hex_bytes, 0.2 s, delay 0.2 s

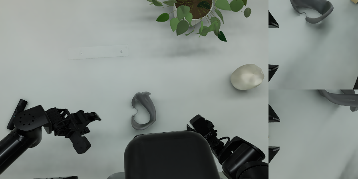R 260 1105 32, -21 86 47, 80 -13 59, 46. L -172 1076 31, 48 88 -1, -68 36 -64, 68. Camera 1186, 0 99 16, 100 0 0

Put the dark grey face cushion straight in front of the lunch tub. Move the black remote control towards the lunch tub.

88C7EF82586C8056A995071A90B77A78B7C391D5B6
